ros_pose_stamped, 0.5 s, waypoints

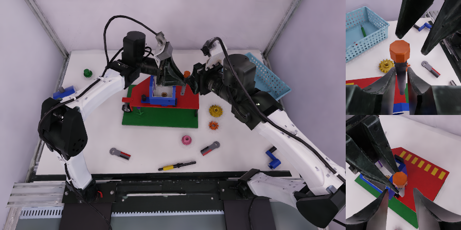R 321 -90 327, 78 55 -30, 55 -83 -9, 35. L 342 -61 283, -20 -97 -9, -98 20 5, 14. Camera -89 -10 837, 47 -2 -88, -2 -100 1
right_pose: {position: {x: 0.3207, y: -0.0900, z: 0.3275}, orientation: {x: -0.779, y: -0.206, z: -0.555, w: 0.204}}
right_gripper: {position: 0.0353}
left_pose: {position: {x: 0.3418, y: -0.0609, z: 0.2829}, orientation: {x: 0.480, y: -0.562, z: 0.413, w: 0.533}}
left_gripper: {position: 0.0137}

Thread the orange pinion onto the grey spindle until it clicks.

right_pose: {position: {x: 0.3353, y: -0.0804, z: 0.3355}, orientation: {x: -0.767, y: -0.201, z: -0.573, w: 0.209}}
right_gripper: {position: 0.0360}
left_pose: {position: {x: 0.3418, y: -0.0609, z: 0.2830}, orientation: {x: 0.484, y: -0.562, z: 0.407, w: 0.534}}
left_gripper: {position: 0.0000}
